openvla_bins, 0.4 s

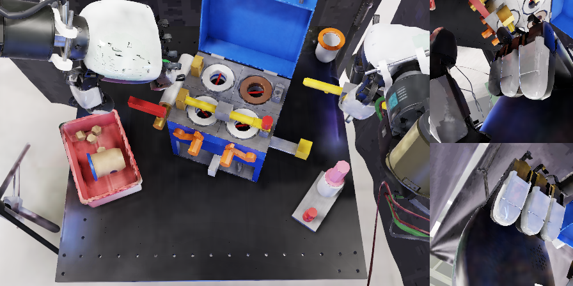R 194 -73 618, -49 7 87, -38 88 -29, 16, tips 33 91 70, 33 48 75, 25 75 6, 39 75 -6, 52 74 -22. L -113 -70 596, 7 57 82, 91 -38 18, 54, tips 21 -108 71, 21 -29 74, 23 -72 9, 39 -70 -3, 56 -67 -12. Camera 721, 1 -40 -92

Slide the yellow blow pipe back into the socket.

127 130 122 125 128 130 0 128 128 128 128 128 128 128 128 128 128 128 128 128 128 128 128 129 128 127 128 128 162 128 128 128 128 128 128 128 128 128 128 128 128 128 128 128
